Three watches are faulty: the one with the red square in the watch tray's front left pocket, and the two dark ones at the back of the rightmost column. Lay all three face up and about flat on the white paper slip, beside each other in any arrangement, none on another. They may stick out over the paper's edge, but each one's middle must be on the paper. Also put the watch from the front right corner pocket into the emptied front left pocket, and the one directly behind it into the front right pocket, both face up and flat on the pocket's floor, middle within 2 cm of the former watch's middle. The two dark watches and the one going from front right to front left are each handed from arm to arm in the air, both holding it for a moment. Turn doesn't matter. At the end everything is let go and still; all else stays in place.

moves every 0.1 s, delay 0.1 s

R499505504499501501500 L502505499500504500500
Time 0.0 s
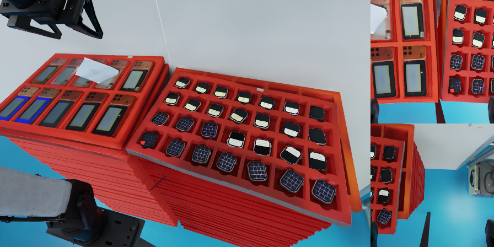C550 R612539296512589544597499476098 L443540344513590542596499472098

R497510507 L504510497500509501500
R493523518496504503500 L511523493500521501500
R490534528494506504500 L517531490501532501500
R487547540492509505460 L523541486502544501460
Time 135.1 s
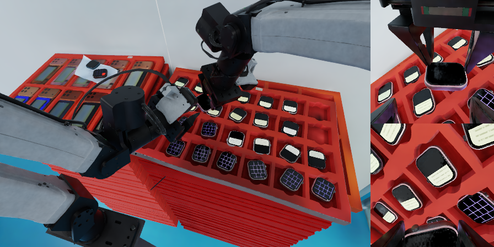C550 R503598350470592527537537415048 L490591340561532573558544432066

R505487510505497499490
R508488507504499499490
R508487508504499499490
R508487508504500499490
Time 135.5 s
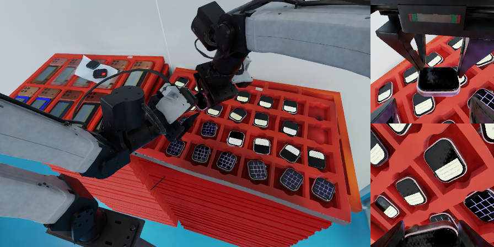C550 R502598350470592526540537416048 L490591340561532573558544432066

R508487508504500499490
R507487509504500500490
R505487508504500500490
R504489506504501500490
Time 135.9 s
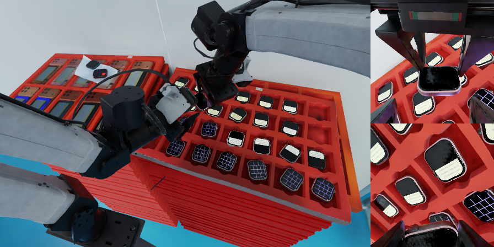C550 R502597351470592527542538417048 L490591340561532573558544432066

R504491505503501500490
R503492503
R502492502
R500492501
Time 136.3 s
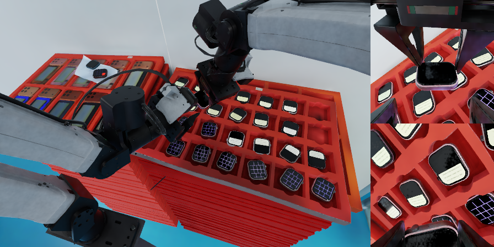C550 R503596351471592528541538417048 L490591340561532573558544432066

R500493500
R499493500
R499495500
hold
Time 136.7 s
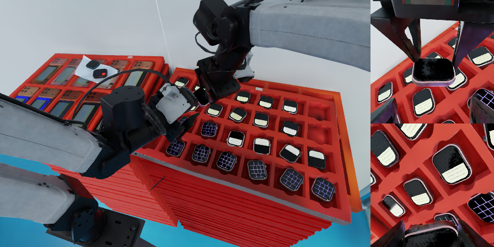C550 R503594352470591530541540418048 L490591340561532573558544432066

R500503499
R500505498
R500504498
R500504498
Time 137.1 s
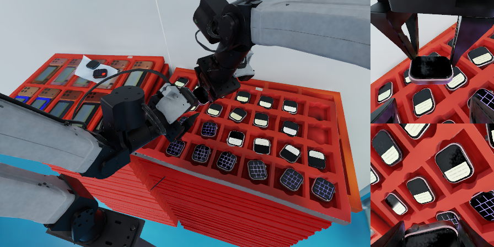C550 R503594352470591530541540418048 L490591340561532573558544432066

R500502499
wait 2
L504502505
L509504510
L516507517
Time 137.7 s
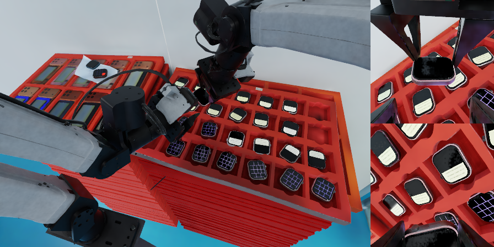C550 R504594352471591529541540418048 L491593340560534572558544431066

L522503524
L523497525504500497500
L520494523505499496500
L513492515505499497500
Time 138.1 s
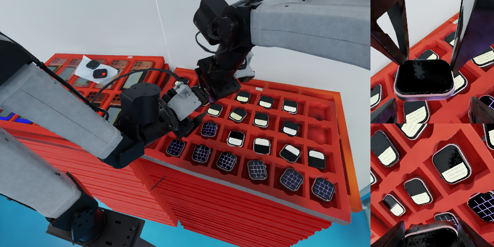C550 R504594352471591529541540418048 L496596346560536572557544430066

L508493509504499497500
L504493506503499498500
L503495505503499498500
L503496505502500499473
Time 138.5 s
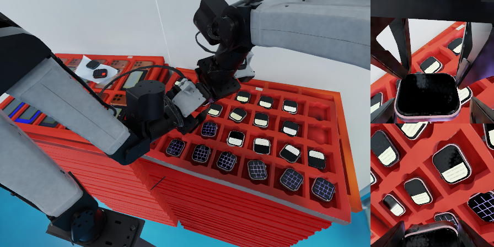C550 R504594352471591529541540418048 L498596347560534573558545432066

L503496504502500499473
L502497503501500499485
L502497502501500499491
L502497502501500499491
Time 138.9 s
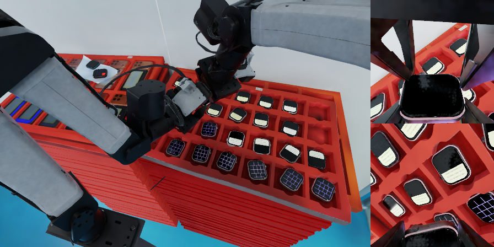C550 R504594352471591529541540418048 L498595348559533573558545432049

L501498501501500499491
L501498501
L501497501
L501498500
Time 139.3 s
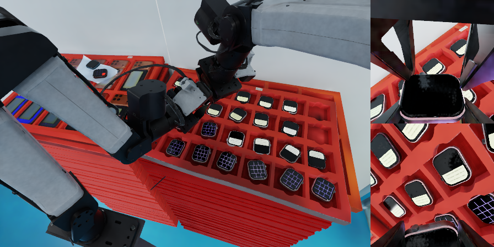C550 R504594352471591530541540418048 L498595349559533573558545433049

L500498500
L500498500
L500498500
L500498500
L500498500
L500498500
L501498500
L500498500
L500498500
hold
L500498500
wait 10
R500500500500501500514
R500500500500501500512
R500501500500500500509
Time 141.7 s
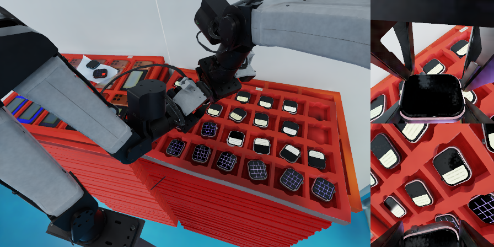C550 R504594352471591530539540417060 L499593349560530574559546434049

L499506499498500502490
L498510498497500503490
L498510498496500503490
R506497500 L498510498497500503490
R511493500 L498509498497500503490
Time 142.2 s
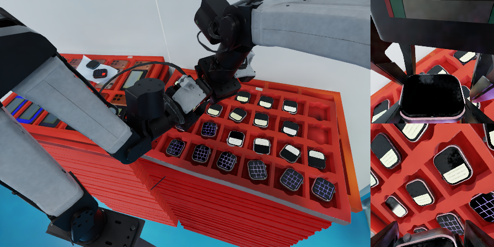C550 R504594352470591530539540417060 L499593349560529574559546434049

R524489491498496498500 L495505494498500502490
R537485482496495498500 L491501490
R550489465493490497500 L476494485
R554495452490487497500 L462490483
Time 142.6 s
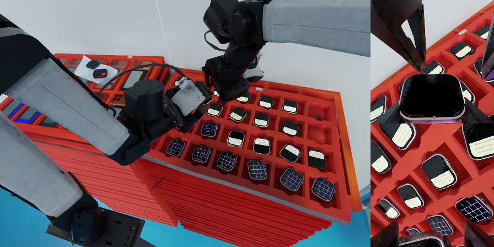C550 R511594349471592526541536416060 L497593347561531573558545433049

R553504441488483497478 L445490499
R550510438487481497478 L435493516498501502490
R549512436486480497488 L432499525496503503490
R549512436486480497500 L438503522494508503490
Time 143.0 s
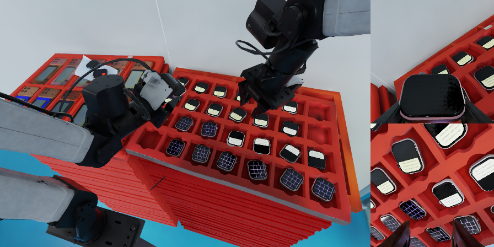C550 R532595329473596508553522418038 L473586352553528580566546440049

R550511435486480497500 L446497521496512502490
R551511434485479497500 L449491523498513500490
R552512433484479497500 L449492522498514500490
R552514432483478497500 L447495521497513499490
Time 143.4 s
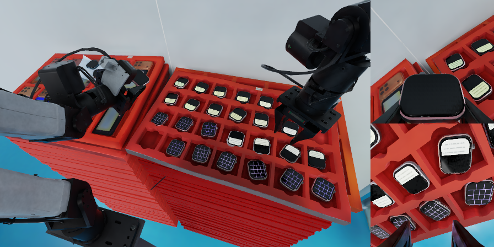C550 R546599313476597493564511424038 L453583362552530580566546440049

R544521440486482497500 L446494522497512499490
R535527448489485498500 L445494522497511498490
R522526465494489499500 L444497523497510497490
R513522480498492500500 L442501523497509497490
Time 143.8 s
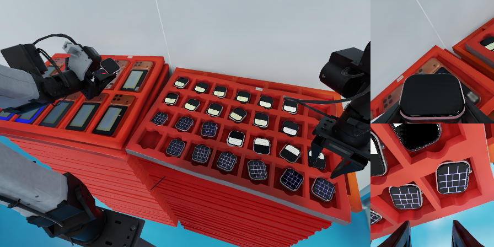C550 R560608294480595475575498433038 L427578375554531578562548438049

R505511494501495500500 L442506524490504492490
R503505499501496500500 L442510526484498487490
R503501499 L443515527477491481490
R503500497 L442522528471486477490
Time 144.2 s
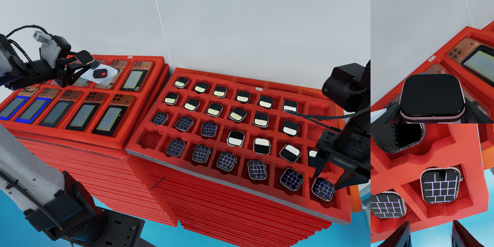C550 R561611293479595476577501436038 L408577386553534578565543437049

R504500495 L447526525469483476490
R504500494 L450529522469482477490
R503500495 L464527512474485480490
R502500494 L475525505478488484490
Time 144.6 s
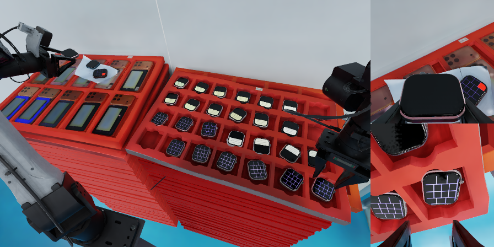C550 R561611294480595477578501437038 L389580399547543577580515443049

R502500495 L487521497484493488490
R501500496 L493517495489496491490
R501500497 L496514495492497493490
L496513495494498494490
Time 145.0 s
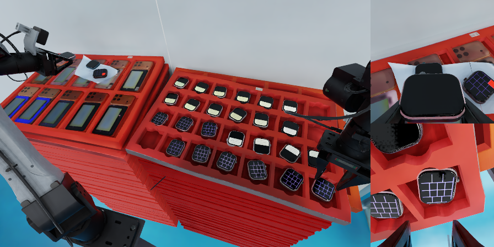C550 R562610293480595475578500437038 L387583399546548575584505446049

L495512496496498495490
L495511496496499496490
L496509497497499496490
L498506498498500497490
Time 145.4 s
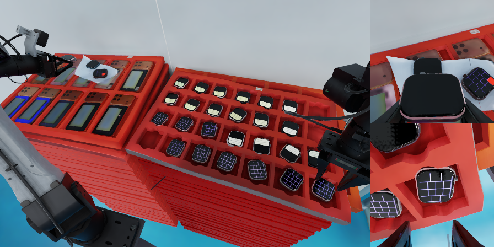C550 R562610292481595475578499437038 L386585398546549574585501447049

hold
L502498500
L502497501
L502497501
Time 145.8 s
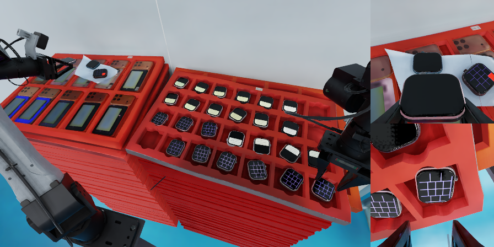C550 R562610292481595474578499437038 L385586398546550573585498447049

L502497501
L502498501
L502498500
hold
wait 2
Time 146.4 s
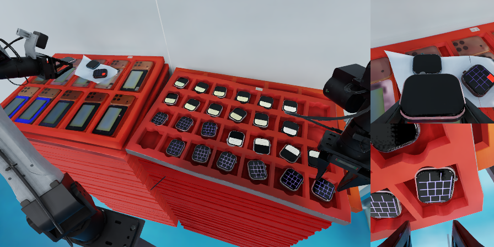C550 R562610292481595474578499437038 L385586398547549573585498447049

hold
R500505500 L502505504
R500510500 L503511509501501501490
R501519500 L506523517501503501490
R501527502501501500500 L507534524500504500490
R501528503 L509535523500504500490
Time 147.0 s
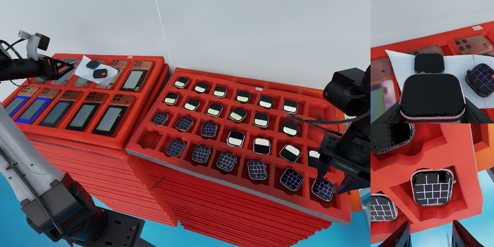C550 R562614291481595474578499437038 L385591401548549573584498446049

R501524505 L509529518
R500515507 L505519510
R500509507 L500514507503500502490
R499506505 L499511504
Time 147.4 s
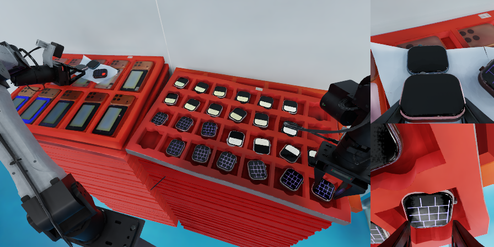C550 R563619291480595474577499437038 L388598405550549571583497444049

R500505503 L501511502
R500505502 L502511500
R500505501 L503511499
R500504501 L503511498
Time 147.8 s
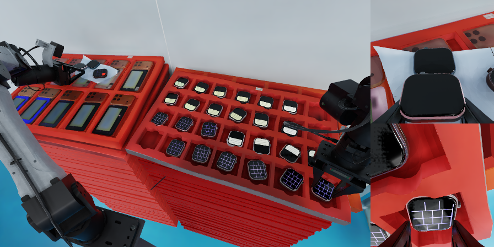C550 R562619292480595475577500437038 L387598406549548573583501444049

R500502501 L504511498
L503510498
L502507499
L501503500
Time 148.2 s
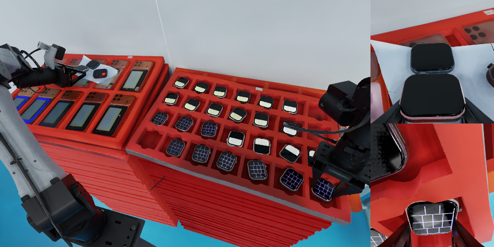C550 R562620292480595475577499437038 L387600405549548572583500444049

L501502500
L501502500
L501502500
L501502500
L501502500
L501502500
L501501500
L501502499
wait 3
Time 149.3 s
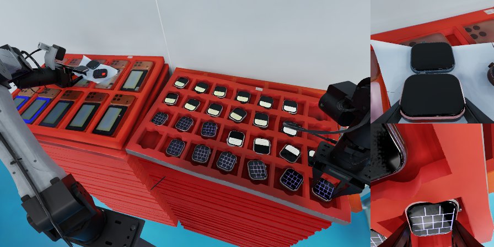C550 R562620292480595475577499437038 L387601405549548573583500444049

hold
R500499501 L501501499499500500514
R500498500 L501501499499500500512
R500498500500500500509 L500495498499500500509
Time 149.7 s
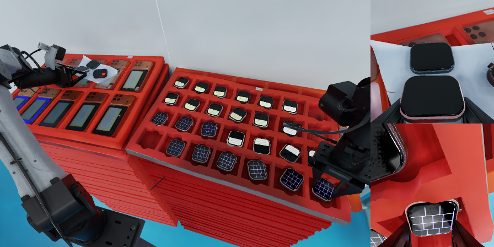C550 R562620292480595475577499437038 L388601405550548572582499443056

R500498500500500500509 L496490496
R500500500500500500505 L493478492
R499503501 L490466487
R499505501 L486452481
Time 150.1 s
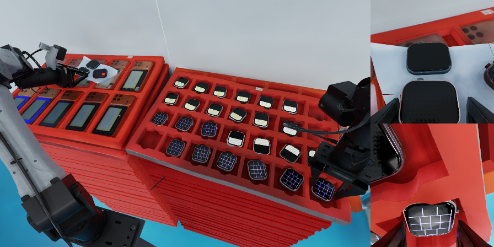C550 R563620291482595475578498437047 L388600405551548571582498443060

R498507501 L482440476
R498506501 L480439479503499503500
R498507501 L481441484506499504500
R498507501 L488452491506500504500
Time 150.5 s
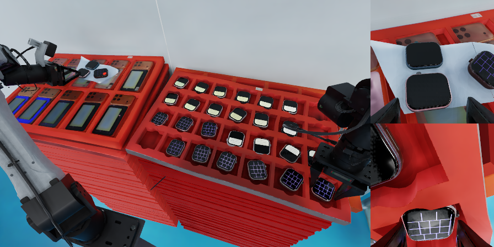C550 R563621291482595474578498437047 L385592398551551569583493444060

R498507501 L493462495506501503500
R498507500 L493467498507501503500
R498507500 L492467500507501503500
R498507500 L492467501508500504500
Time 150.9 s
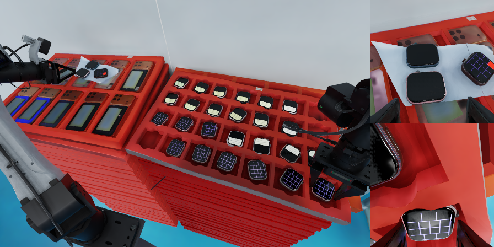C550 R563621291482595474578498437047 L385591397552552568582492444060

R498507500 L491467501508500504500
R498507500 L492471501507500503500
R498507500 L493477501506500503500
R498507500 L497487501504500502500
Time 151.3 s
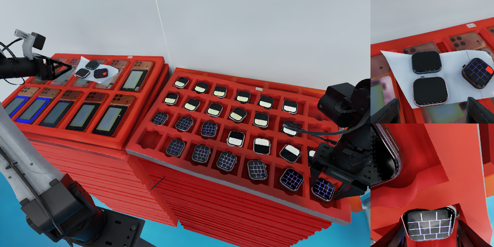C550 R563621291482595474578498437047 L383584397550549571583498444060

R498507500 L501497500
R498507500 L502503500
R498507500 L501506500
R498507500 L501506500
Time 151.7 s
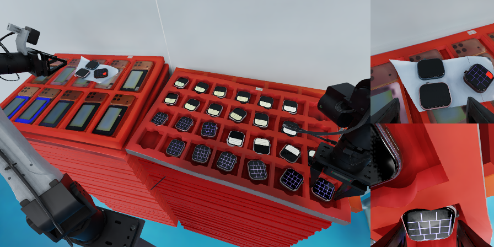C550 R563621291482595474578498437047 L382581397550548572582500443060

R498507500 L502506500
R498507500 L502506500
R498507500 L501505500
R498507500 L501503500
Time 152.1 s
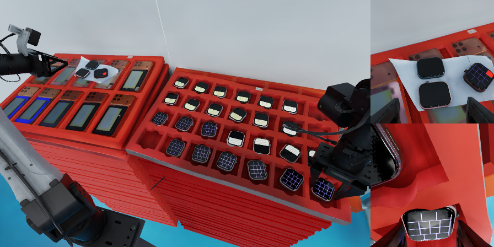C550 R563621291482595474578498437047 L383582397550548572582499443060

R498507500 L501502500
R498507500 L501502500
R498507500 L500502500
R498507500
R498507500
R498507500
R498507500
R498507500501500501495 L505501497
R498507500501500501495 L511500493
R497505500 L526497483
R498502498 L538488476
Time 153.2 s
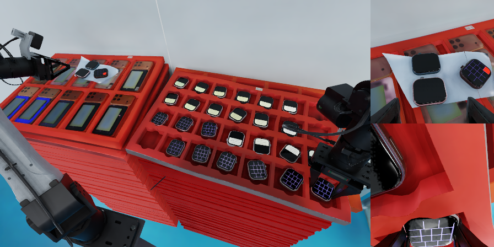C550 R563622292482595475578498437042 L386586394551549571583495444060

R499502498 L552479470503500503500
R499502498 L558475469505500504500
R499502498500501501486 L560479466505499505500
R499502499500501500487 L559484466504498504500
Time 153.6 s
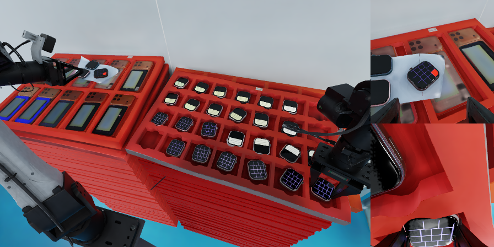C550 R563622292481595475577499437040 L407581380553549569581495442060

R499502498500500500489 L557487465503498504500
R500502498500500500490 L556489465503497503500
R499502498500500500490 L555491464504499502500
R500502498 L556494463504500501500
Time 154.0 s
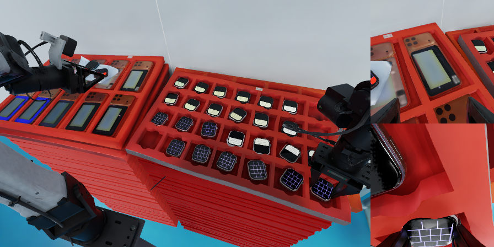C550 R563622292481595475577499437040 L429579365554548569580496440060

R500502498 L555496463504501500500
R500502498 L555498461503501500500
R499502499 L555498461503501500500
R500502498 L554499461503500499500
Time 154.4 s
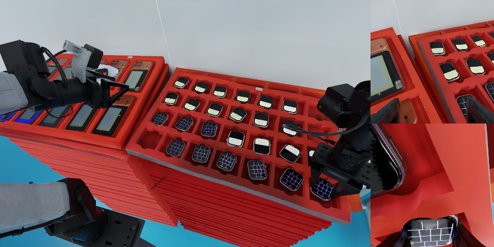C550 R563622292481595475577499437040 L451578349560546566574498433060

R500502498 L554500462502499499500
R499502498 L552501462502498498500
R499502498 L551501464501496498500
R499502498 L549502466501494498495
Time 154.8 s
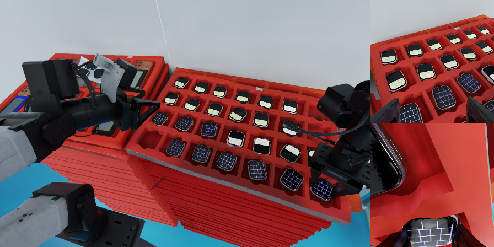C550 R563622292481595475577499437040 L474578331569542559564501424060

R500502498 L547501469501491497500
R500502498 L545501473501489497500
R500502498 L545498479504487496500
R499502498 L549496484505486494500
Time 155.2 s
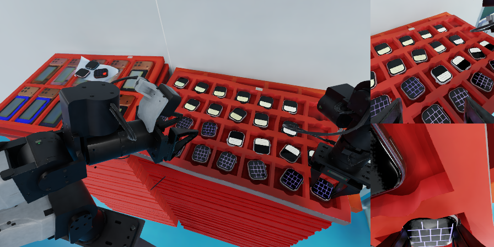C550 R563622292481595475577499437040 L495582312575545548554500416056

R499502498 L546500505506484493500
R500502498 L544498523506483490500
R500502498 L534485536507484486500
R500502498 L531474532508489483500
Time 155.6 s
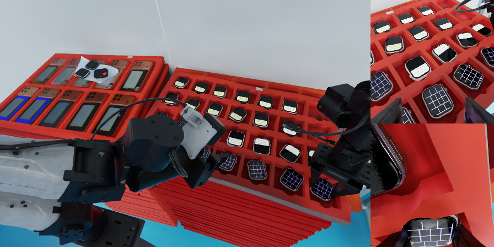C550 R563622292481595475577499437040 L506595309568553551557505418056

R499502499 L523463525508492482500
R499502498 L515467519506493486500
R499502498 L509473514505494489500
R500502498 L506479513504494492500
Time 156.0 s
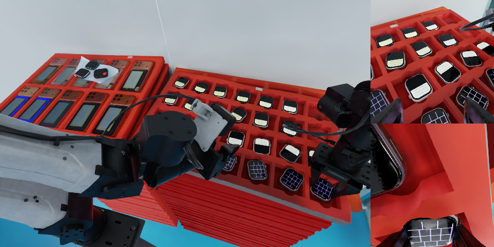C550 R563622292481595475577499437040 L512591312571545555561502421056

R500502498 L504482512504494493500
R500502498 L503484512504494494500
R500502498 L503486510503495495500
R499502499 L502491507502497497500
